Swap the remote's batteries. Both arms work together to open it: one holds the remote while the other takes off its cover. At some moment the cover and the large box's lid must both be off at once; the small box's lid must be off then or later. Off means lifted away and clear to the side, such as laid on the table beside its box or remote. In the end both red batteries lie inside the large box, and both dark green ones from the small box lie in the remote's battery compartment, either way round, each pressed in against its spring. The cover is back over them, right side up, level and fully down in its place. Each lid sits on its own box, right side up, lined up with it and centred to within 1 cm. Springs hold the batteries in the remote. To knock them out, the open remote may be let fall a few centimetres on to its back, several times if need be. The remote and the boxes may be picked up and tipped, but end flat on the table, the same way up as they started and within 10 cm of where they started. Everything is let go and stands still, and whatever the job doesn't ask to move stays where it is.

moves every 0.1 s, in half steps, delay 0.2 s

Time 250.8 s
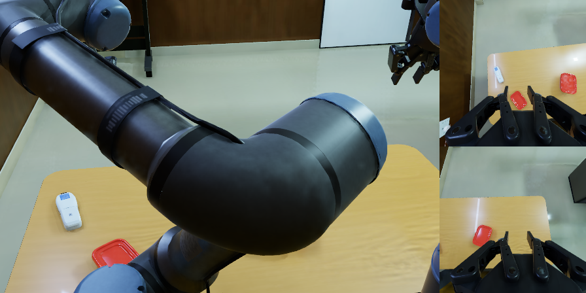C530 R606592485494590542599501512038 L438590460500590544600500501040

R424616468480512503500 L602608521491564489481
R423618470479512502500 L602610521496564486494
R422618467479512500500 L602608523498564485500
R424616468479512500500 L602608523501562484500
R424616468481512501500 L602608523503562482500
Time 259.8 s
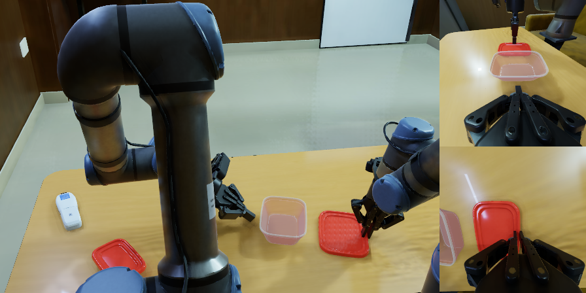C530 R596687466484599504597516483008 L525682477580558486484500401000

R500500500498500499514 L493500496495496503520
R500500500498500499512 L486498492492494506520
R500488500500500500512 L467496478480484513519
R500474500 L454494470472476519506
R498442501 L432492455458462530500
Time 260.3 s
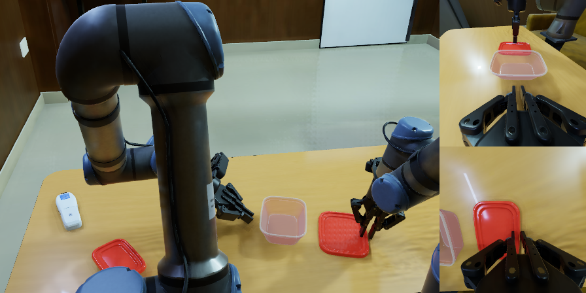C530 R596687466485599503597516483018 L524682477580559487486497401014

R495420503500498500500 L417490447454454537500
R475418501499488502500 L400488436448442541500
R456432495498476506500 L393486432446434543500
R417462491497458510500 L388484428447426545500
R395478488496446513500 L388484428449424546500
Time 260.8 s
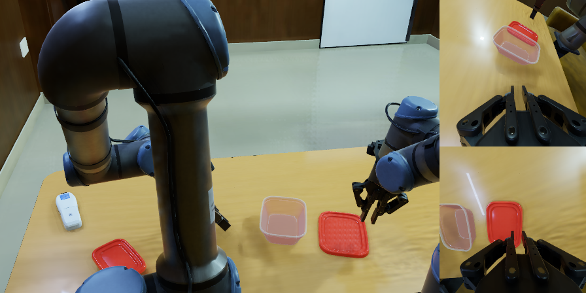C530 R594673466484599503598517487020 L505680465566575489526464410020

R371496486497436518500 L388486428456420544500
R361496485500432523500 L388486428461418543500
R355498483501428525500 L388486428467414542500
R355496483503428526500 L390484429471414542500
R355498483506430529500 L390484429478410539500
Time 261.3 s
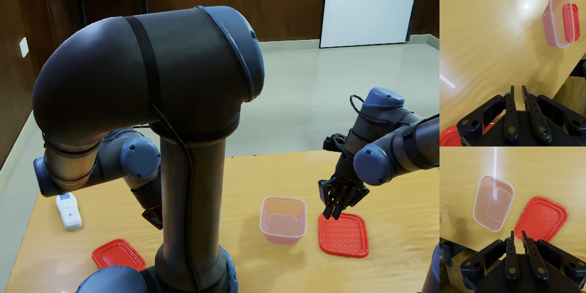C530 R568669462472596491590529531020 L478676449541591493583460462020

R355498483508432531500 L390484429483410539500
R355498483509432534500 L397486433488414536500
R355498483511432534500 L404488437491420533500
R355498483512436537500 L423490449497434526500
R357498484514438537500 L435492458500446521500
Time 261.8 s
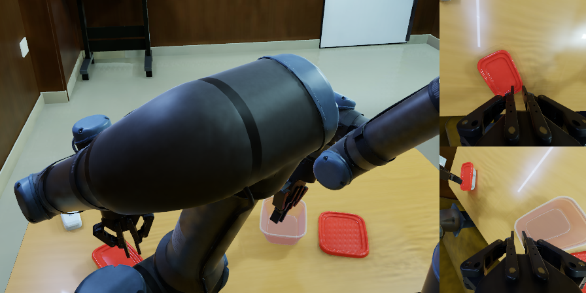C530 R534669459458588476550544575020 L453672433513599498594488533020

R357498484516438540500 L460496474501466513500
R355500483517438542500 L472498482500476508500
R355498483518442545500 L490500493499490504500
R355498483520444545500 L497500495
R357498484522446548500
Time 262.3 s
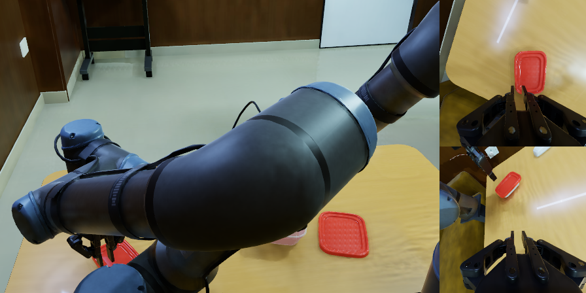C530 R501669455447576463493540591020 L441671426500600500578500563020

R357500484523448550500
R371506486522456546500
R385510488519462541500
R419532491514474529500
R443552494510480522500
